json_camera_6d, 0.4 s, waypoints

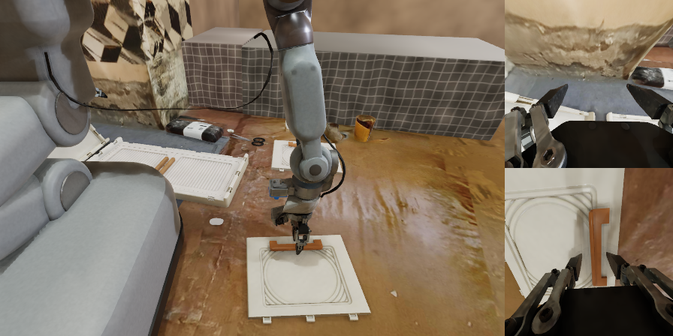R 130 227 781, -1 82 57, -4 -57 82, 48. L -696 -321 1188, 12 0 99, 99 11 -12, 101. Camera 666, 0 -81 -58
{"right": {"position": [0.130, 0.227, 0.781], "rotation": [-0.999, 0.017, -0.039, -0.042, -0.575, 0.817], "gripper": 0.048}, "left": {"position": [-0.696, -0.321, 1.188], "rotation": [0.108, -0.994, -0.015, 0.987, 0.109, -0.117], "gripper": 0.101}}

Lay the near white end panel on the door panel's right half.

{"right": {"position": [0.132, 0.227, 0.783], "rotation": [-0.999, 0.018, -0.033, -0.038, -0.577, 0.816], "gripper": 0.047}, "left": {"position": [-0.696, -0.321, 1.188], "rotation": [0.108, -0.994, -0.015, 0.987, 0.109, -0.117], "gripper": 0.101}}
